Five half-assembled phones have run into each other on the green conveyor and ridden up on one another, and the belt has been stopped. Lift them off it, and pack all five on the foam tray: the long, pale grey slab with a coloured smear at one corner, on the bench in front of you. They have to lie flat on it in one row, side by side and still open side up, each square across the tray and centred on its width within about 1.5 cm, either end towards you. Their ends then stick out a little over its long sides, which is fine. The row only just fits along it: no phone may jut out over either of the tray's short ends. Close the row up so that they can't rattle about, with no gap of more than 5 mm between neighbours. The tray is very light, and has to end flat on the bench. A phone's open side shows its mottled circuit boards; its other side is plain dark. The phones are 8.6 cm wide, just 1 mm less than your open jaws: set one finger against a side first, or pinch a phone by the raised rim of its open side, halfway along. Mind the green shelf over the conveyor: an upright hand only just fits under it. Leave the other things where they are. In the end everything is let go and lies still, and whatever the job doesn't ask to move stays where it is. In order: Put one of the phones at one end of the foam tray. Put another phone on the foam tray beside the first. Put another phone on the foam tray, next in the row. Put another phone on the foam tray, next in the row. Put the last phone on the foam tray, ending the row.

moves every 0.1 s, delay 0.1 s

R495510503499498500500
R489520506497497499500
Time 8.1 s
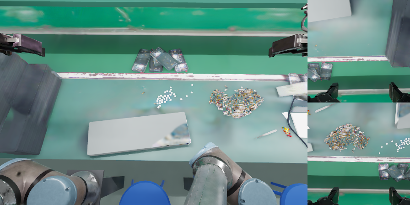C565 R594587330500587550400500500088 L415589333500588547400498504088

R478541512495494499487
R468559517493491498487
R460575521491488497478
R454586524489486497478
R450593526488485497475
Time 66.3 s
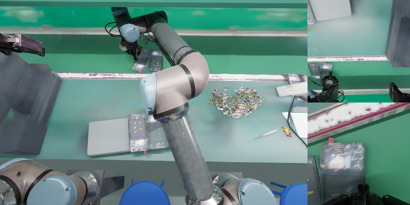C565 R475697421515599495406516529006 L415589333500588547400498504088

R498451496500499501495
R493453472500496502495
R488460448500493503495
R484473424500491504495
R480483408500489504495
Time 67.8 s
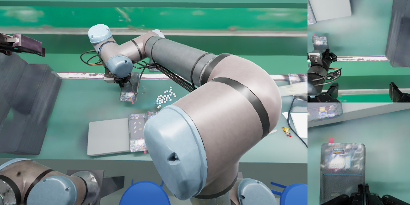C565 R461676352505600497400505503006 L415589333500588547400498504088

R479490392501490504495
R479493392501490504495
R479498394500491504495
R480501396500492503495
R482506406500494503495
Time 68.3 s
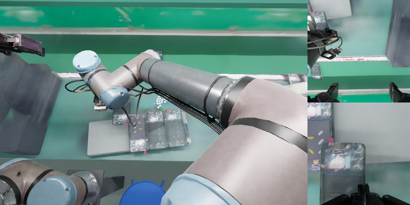C565 R454674320502600497400501493006 L415589333500588547400498504088

R484511416500495502495
R487513431500497501495
R490515444
R493511461
R496508475
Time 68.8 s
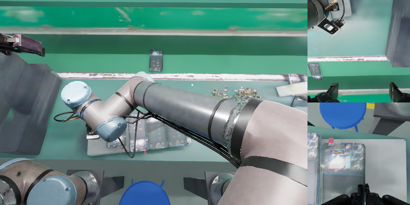C565 R450677298501600497401500489006 L415589333500588547400498504088

R498504486
R499501492
R499500496
R499499497
R499499498
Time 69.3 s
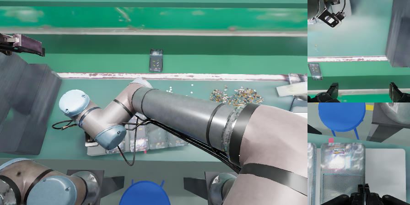C565 R449678295501600497401500489006 L415589333500588547400498504088

hold
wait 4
R505502502
R510504503
R513506503
R515507504
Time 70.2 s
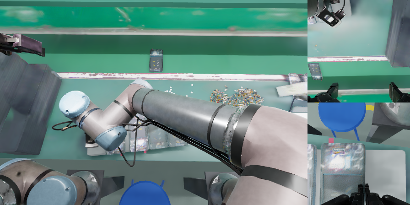C565 R450679294500600497401500488006 L415589333500588547400498504088

R512508503
R509508502
R505507502501500500514
R503506502501500500508
R502504501501500500508
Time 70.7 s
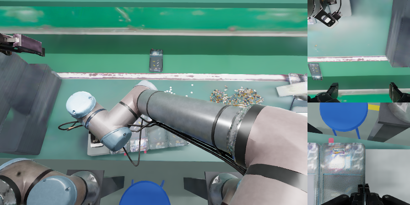C565 R453681295500600497401500488006 L415589333500588547400498504088

R502503501500500500508
R501503501
R501502501
R501502501
hold
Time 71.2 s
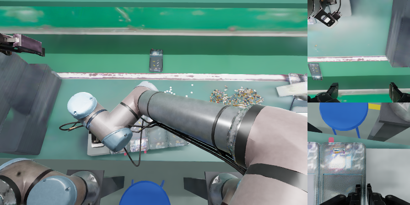C565 R453681295500600498401500488013 L415589333500588547400498504088

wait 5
R500488501
R501477503
R509478525501501500500
R515480548
R524490571501503500500
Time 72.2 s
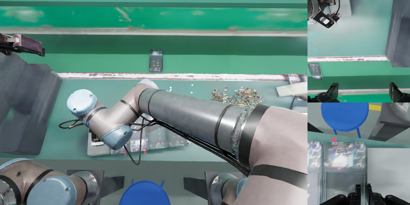C565 R455678298501600497401500489013 L415589333500588547400498504088

R530498588501504500500
R534503598501504500500
R537507603501504500500
R538508606501504500500
R538509607501504500500
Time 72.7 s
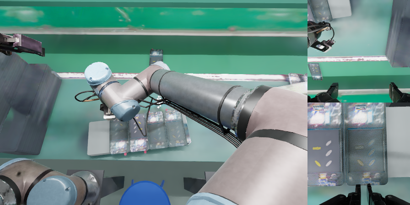C565 R464678325501600498400500493013 L415589333500588547400498504088

R539509607501504500500
R539509607501505500500
R539509607501505500500
R539509608501505500500
R539510608501504500500
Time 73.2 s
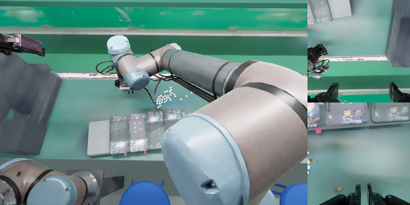C565 R476682358501600499400501497013 L415589333500588547400498504088

R539510608501504500500
R539510607501504500500
R539510606501504500500
R536513601501504500500
R534516595501503500500
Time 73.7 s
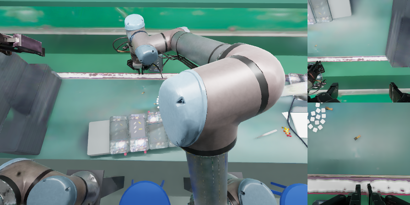C565 R487685390501600499400501502013 L415589333500588547400498504088

R529520584
R525523575
R520524563
R516523553
R511517537
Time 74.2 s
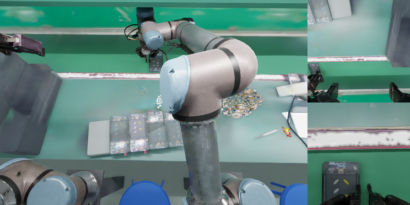C565 R495692413501600500400501504013 L415589333500588547400498504088

R507511524
R503505513
R501502507
R500500503
hold
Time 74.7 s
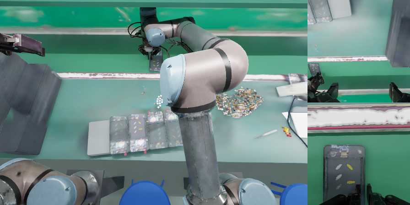C565 R497695419501600500400501504013 L415589333500588547400498504088

R499498499
R499498498
R499498498
R499498498
R499498498
R499498499
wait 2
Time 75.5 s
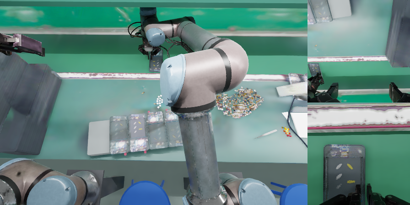C565 R497694419501600500400501504013 L415589333500588547400498504088

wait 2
R500504502
R500508503499500501500
R500510503
R501512502
R502513501
R502512501
R502510501
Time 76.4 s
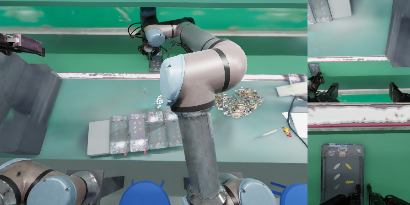C565 R497696419500600500400500503013 L415589333500588547400498504088

R502508500
R502506500
R502505500
R502504500
R502504500
R502503500
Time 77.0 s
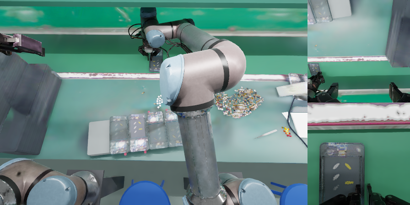C565 R497698419500600500400500503013 L415589333500588547400498504088

R501502500
hold
hold
hold
R500500500500500500486
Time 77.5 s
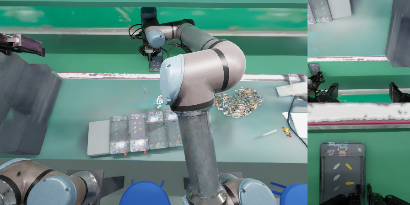C565 R497698419500600499400500504013 L415589333500588547400498504088

R500500500500500500486
R500500500500500500486
hold
R499497498500500500492
R499497498500500500495
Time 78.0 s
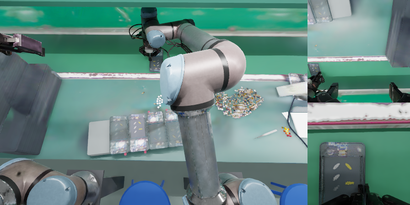C565 R497698419500600499400500504006 L415589333500588547400498504088

R499497498500500500495
R499497498500500500495
R499497498
R499497499
R499497499
R499497500
R498497500
R499498500
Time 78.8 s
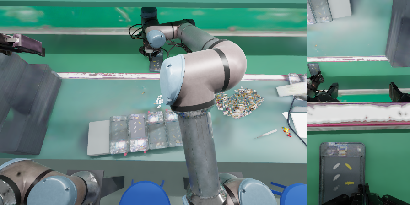C565 R497698419500600499400500504006 L415589333500588547400498504088

hold
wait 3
R500490501
R500479501
R498463496
R496451491
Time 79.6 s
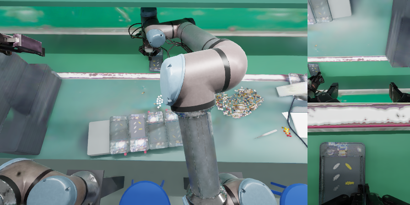C565 R497694419500600499400500504006 L415589333500588547400498504088

R486456467500499500495
R478466444500498500495
R470478423500497500495
R465487410500496500495
R462490403500496500495
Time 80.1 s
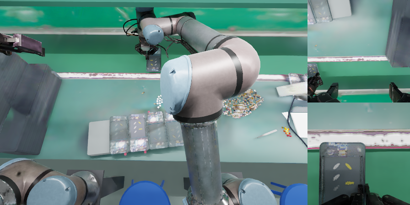C565 R491683405500600499400500502006 L415589333500588547400498504088

R460491400500496500495
R458490400500496500495
R457488400500496500495
R456486401501496500495
R455484401501496500495
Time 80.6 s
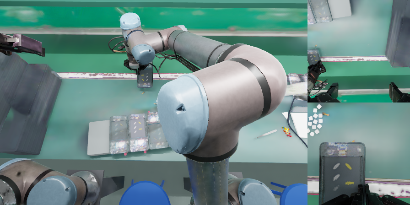C565 R478680375500600499400500497006 L415589333500588547400498504088

R454483401500496500495
R453483402500495500495
R451485403500496500495
R448487404500496500495
R445490406500496500495
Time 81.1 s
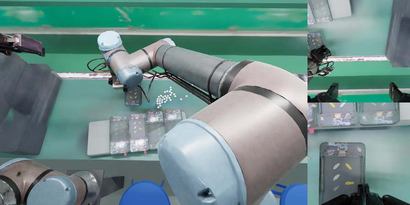C565 R464675345500600500400500493006 L415589333500588547400498504088

R442493407500497500495
R439496409
R437499410500498500495
R437502413
R439504416500498500495
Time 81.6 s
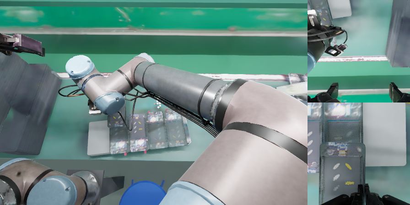C565 R446673318500600500400500490006 L415589333500588547400498504088

R446509425
R453513433
R462515445
R468516454
R478512469
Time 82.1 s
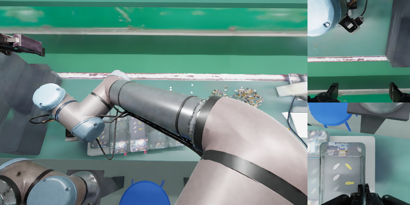C565 R431676297500600500401500489006 L415589333500588547400498504088

R486509480
R492506489
R496504495
R498502498
R499502499
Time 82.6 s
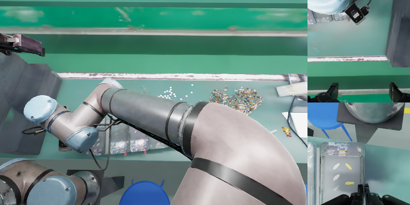C565 R428678292500600500401500489006 L415589333500588547400498504088

hold
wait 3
R505501501
R509503501
R513505502
R515506502
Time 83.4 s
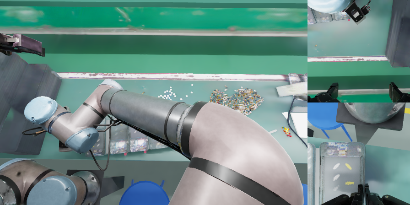C565 R428679292500600500401500489006 L415589333500588547400498504088

R512506502
R509507502
R506505501500500500514
R503504501500500500508
R502502501500500499508
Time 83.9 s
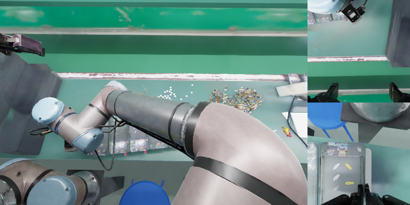C565 R431681292500600500401500489006 L415589333500588547400498504088

R502502501500500499508
R502501501
hold
hold
hold
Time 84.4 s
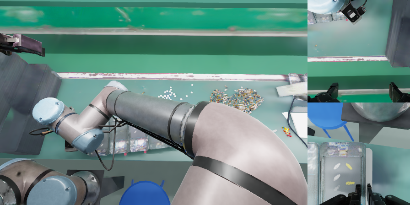C565 R431682292501600500401501489013 L415589333500588547400498504088

R501490500
R501479500
R513464504500500501512
R525450508500500501512
R545444514500500501531
R562442518500500501531
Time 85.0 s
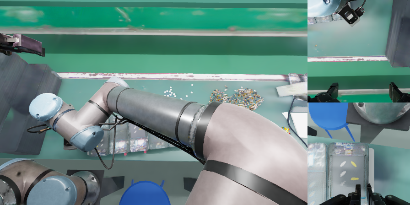C565 R435673294501600500401501489020 L415589333500588547400498504088

R574442521500500500540
R581442523500500500539
R581445522500500500540
R579447522500500500536
R566456518500500501536
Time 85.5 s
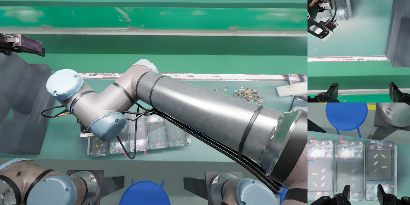C565 R458656301501600500401501489062 L415589333500588547400498504088

R555464515500500501525
R537475509500500501519
R523485505500500501510
R512491502
R506495500
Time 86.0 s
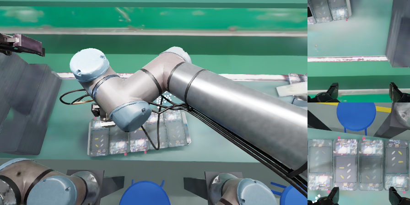C565 R471647305500600500401500489088 L415589333500588547400498504088

R503497500
R501499499
hold
hold
hold
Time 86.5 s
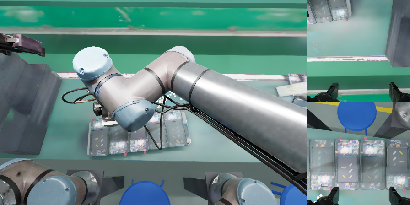C565 R472647304500600499401500489088 L415589333500588547400498504088

hold
hold
hold
hold
hold
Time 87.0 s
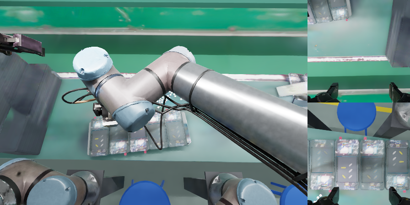C565 R472647304500600500401500489088 L415589333500588547400498504088

hold
hold
hold
hold
hold
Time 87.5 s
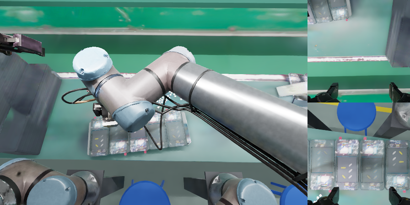C565 R471647304500600500401500489088 L415589333500588547400498504088

done
